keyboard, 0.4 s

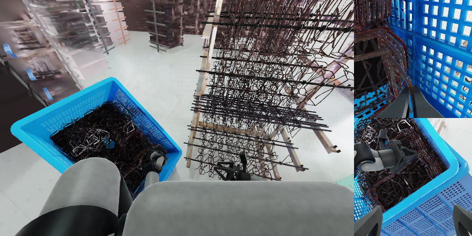R 202 594 249, -83 18 52, 52 60 61, 64. L -122 705 408, -9 63 77, 75 -46 47, 3. Base. Camera 1238, 0 72 70, 100 0 0

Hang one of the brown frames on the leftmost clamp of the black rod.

R> a2 r1 s3 x1 L> d20 r45 s22 i1 e6 l5 x3
